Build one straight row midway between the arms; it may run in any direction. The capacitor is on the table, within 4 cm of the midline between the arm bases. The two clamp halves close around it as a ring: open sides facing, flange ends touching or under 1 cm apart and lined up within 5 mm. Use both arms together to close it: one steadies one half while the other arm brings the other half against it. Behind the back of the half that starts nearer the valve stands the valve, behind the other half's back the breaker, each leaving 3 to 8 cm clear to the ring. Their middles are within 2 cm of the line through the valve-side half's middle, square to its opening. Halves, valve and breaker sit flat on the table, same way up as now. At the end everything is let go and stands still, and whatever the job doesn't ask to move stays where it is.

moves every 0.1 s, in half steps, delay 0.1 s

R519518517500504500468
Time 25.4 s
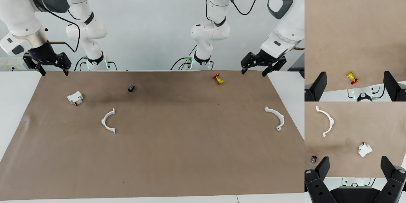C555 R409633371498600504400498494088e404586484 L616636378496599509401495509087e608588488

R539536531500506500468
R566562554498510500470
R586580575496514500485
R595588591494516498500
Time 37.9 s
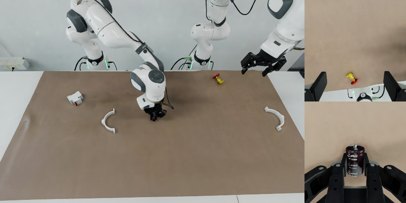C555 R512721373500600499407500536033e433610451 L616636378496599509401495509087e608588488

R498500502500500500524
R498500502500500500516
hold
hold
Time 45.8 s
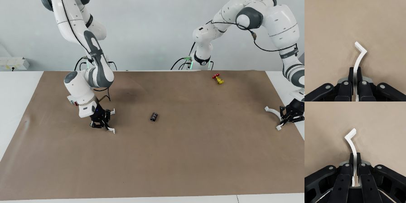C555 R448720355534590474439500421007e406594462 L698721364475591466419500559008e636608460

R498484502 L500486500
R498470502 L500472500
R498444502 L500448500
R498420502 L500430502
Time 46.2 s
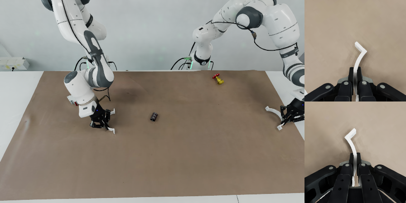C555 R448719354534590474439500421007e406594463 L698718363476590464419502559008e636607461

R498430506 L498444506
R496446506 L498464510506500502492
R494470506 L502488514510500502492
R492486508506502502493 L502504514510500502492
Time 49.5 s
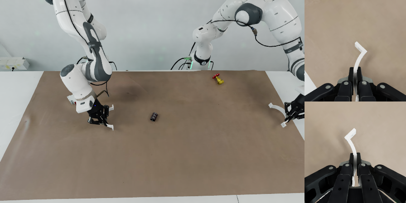C555 R447710355534591475440500420007e407591468 L698711363475591466419500559008e634605463

R558484506 L436492502
R598480511 L392486505
R628478516500504500493 L360480510
R641482519 L341476515
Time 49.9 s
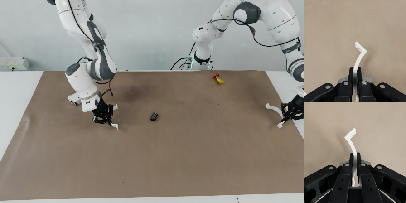C555 R461707357533591475440500420007e410591469 L685710361474591467420498560008e629602465

R646488517 L335474523498500496492
R646494513 L335476527
R642500509 L339480529
R638510506 L343484529498500496492
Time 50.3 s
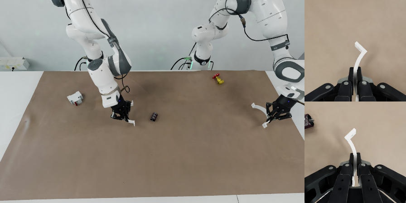C555 R484706361533591475440500420007e415593467 L660706361473591467420498560008e620595472

R634518504 L345490527
R612532500 L349494527
R590544497 L349496525
R556550492 L351498523498500496492
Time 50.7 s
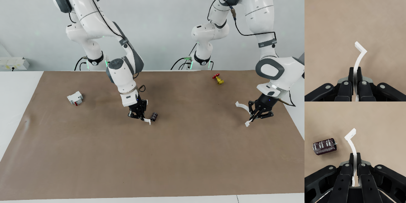C555 R501711364533591476440500420007e421597462 L636706361473591468420498561008e613591478

R530552487498506498493 L351496523
R512542486498506498493 L353496521
R504532488 L355496521496500494492
R504520490 L355496519496500494492
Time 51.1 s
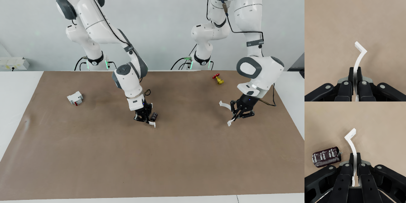C555 R504718363532591475439500421007e424600458 L614706362472591468421497561008e609590482

R504512492 L357496519496500496492
R504508494 L357496519
R504506494 L359496518
R504502494 L359498516496500496492
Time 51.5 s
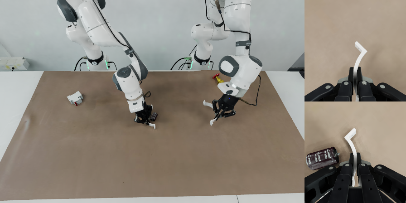C555 R504720362532591475439500421007e425601457 L588706363472591468421497561008e604589484

R504500496 L359496514496500496492
R502500496 L360498512496500496492
R502500496 L362500510496500496492
R502500496 L360504506
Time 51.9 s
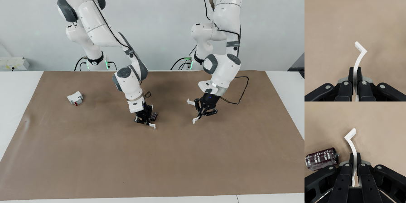C555 R504720362533591475438500421007e425602456 L567704365473591469422498562008e600589484

L358506499
L354512493
L352516485
L369532482496502502492
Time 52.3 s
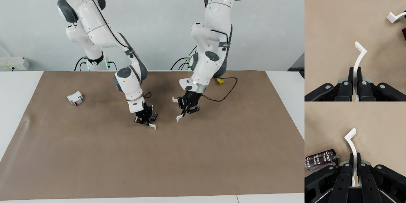C555 R504720362533591474438500422007e425602456 L543705367475592469421499562008e596591481

L387546480
L423556480
L451562478
L475554479
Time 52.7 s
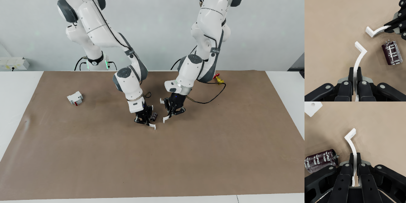C555 R504720362533591474438500422007e425602456 L531712367474591469422499563008e592594475

L489546482
L495532484
L494524486
L494516488
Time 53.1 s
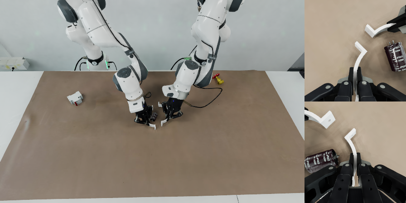C555 R504720362533591474438500422007e425602456 L531717366474591469422499562008e591596471

L494514488
L494510488
L494506488
L494504488
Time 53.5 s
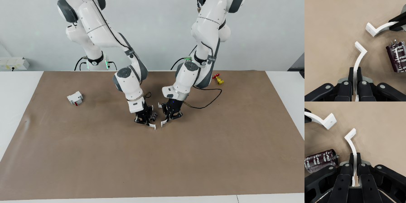C555 R504720362533591474438500422007e425602456 L531719366474591469422499562008e590596470

L494502488
L494502488
L494504488
L496504490
L496504494
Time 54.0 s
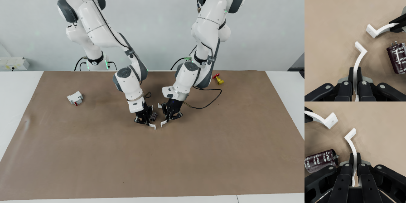C555 R504720362533591474438500422007e425602456 L530719365473591468422500563008e590597470

L498502496
hold
hold
hold
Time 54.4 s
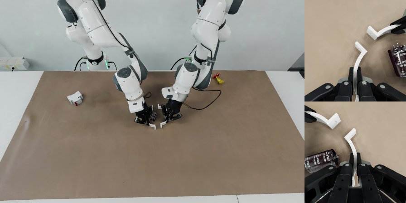C555 R504720362533591474438500422007e425602456 L530719365473591467422500563008e590597469

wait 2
L492500500
L482500497
L482500497
L478502495
L480506495
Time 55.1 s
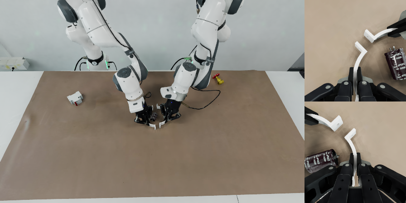C555 R504720362533591474438500422007e425602456 L527718365473590467422500563008e589597469

L480506493
L486506496
L486506496
L486506496
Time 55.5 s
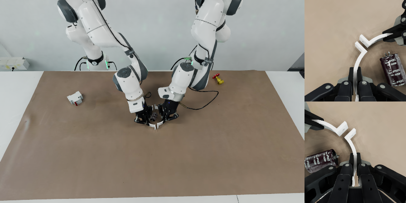C555 R504720362533591474438500422007e425602456 L524719364473590467422500563008e588598468

L490504496
L492504498
L492504498
L496504498
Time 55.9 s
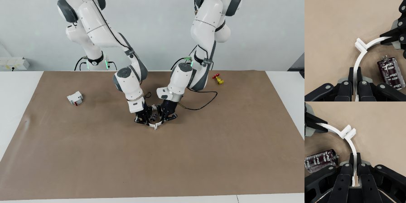C555 R504720362533591474438500422007e425602456 L523719364473590467422500563008e587599467

L498504498
hold
hold
hold
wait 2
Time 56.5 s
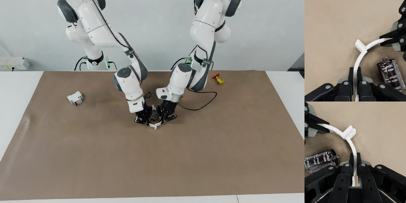C555 R504720362533591474438500422007e425602456 L523719363473590467422500562008e587599467

hold
hold
hold
hold
